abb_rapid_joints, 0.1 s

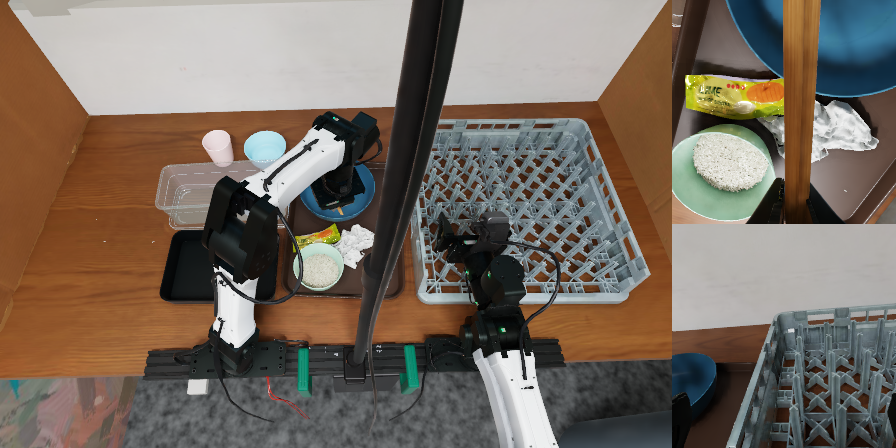R joints 5 0 2 -5 0 7, 242 -231 200, 100 8 -6, 7 -99 -12, 93. L joints -38 112 99 -77 -4 -57, 307 34 158, 6 4 -100, 33 -94 -2, 7. Camera -174 35 914, 50 0 -87, -2 -100 -1
T_ROB_R: MoveAbsJ [5.0,0.2,2.0,-4.8,-0.2,6.9], vmax, fine, tool0;
T_ROB_R: g_MoveTo 92.8;
T_ROB_L: MoveAbsJ [-38.1,111.5,99.2,-77.2,-3.6,-57.4], vmax, fine, tool0;
T_ROB_L: g_MoveTo 6.7;

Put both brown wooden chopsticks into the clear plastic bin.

T_ROB_R: MoveAbsJ [10.3,1.5,3.9,-7.6,5.1,7.7], vmax, fine, tool0;
T_ROB_R: g_MoveTo 51.5;
T_ROB_L: MoveAbsJ [-33.0,111.7,100.0,-77.9,-3.3,-64.2], vmax, fine, tool0;
T_ROB_L: g_MoveTo 0.0;
